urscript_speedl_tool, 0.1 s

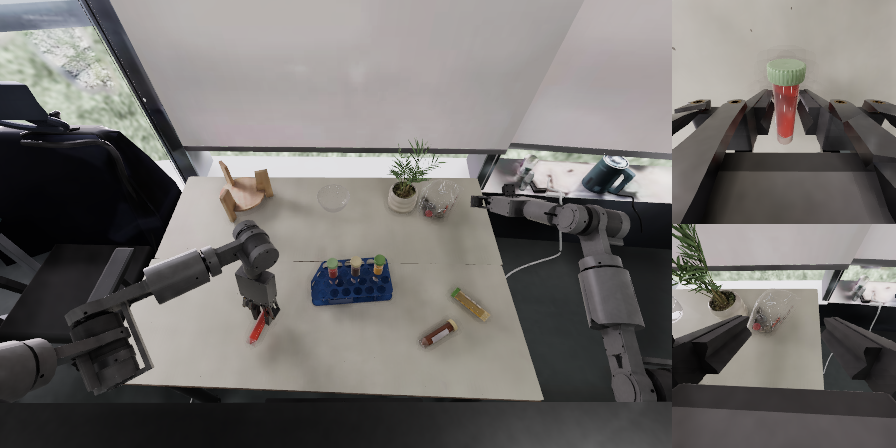R 441 733 640, -2 67 74, 100 4 0, 74. L -231 901 345, -7 98 -17, 92 0 -38, 26. Base. Camera 945, -2 80 60, 100 2 0

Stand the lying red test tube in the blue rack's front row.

speedl(in_tool([0.000, 0.000, 0.000, 0.00, 0.00, 0.00]), a=5) # right
rq_move(0) # right
speedl(in_tool([0.040, 0.061, -0.078, 0.04, 0.66, -0.02]), a=5) # left
rq_move(209) # left
set_base([0.000, 0.000, 0.00])
